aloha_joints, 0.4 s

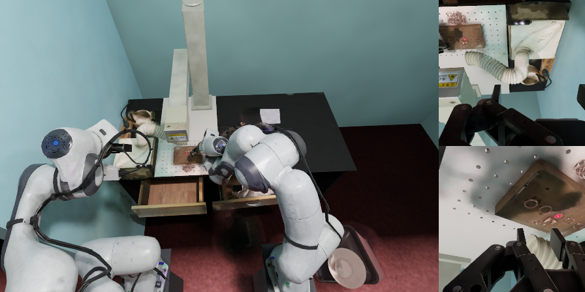R joints 38 33 -9 -125 -25 197 23, 566 83 85, 50 35 -80, -56 83 1, 35. L joints 1 -64 7 -159 6 127 4, 354 360 425, 52 3 -85, 1 100 4, 88. Camera -139 -8 1150, 56 -2 -83, -4 -100 0
[0.019, -1.118, 0.125, -2.782, 0.107, 2.220, 0.076, 1.00, 0.655, 0.576, -0.151, -2.182, -0.432, 3.434, 0.400, 0.40]

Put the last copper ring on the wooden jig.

[0.019, -1.118, 0.125, -2.782, 0.107, 2.220, 0.076, 1.00, 0.701, 0.430, -0.197, -2.349, -0.429, 3.421, 0.384, 0.39]
